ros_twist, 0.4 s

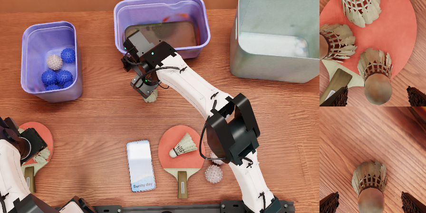R 401 61 83, 19 14 -97, 73 -68 4, 57. L 195 408 90, 18 14 -98, 64 -77 1, 56. Camera 20 34 893, 35 -1 -94, -3 -100 0

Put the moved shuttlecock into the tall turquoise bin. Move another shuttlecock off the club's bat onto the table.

right_twist: {linear: {x: 0.002, y: 0.003, z: -0.014}, angular: {x: 0.00, y: -0.02, z: 0.00}}
right_gripper: {position: 0.051}
left_twist: {linear: {x: 0.002, y: 0.001, z: -0.014}, angular: {x: 0.00, y: 0.01, z: 0.00}}
left_gripper: {position: 0.051}
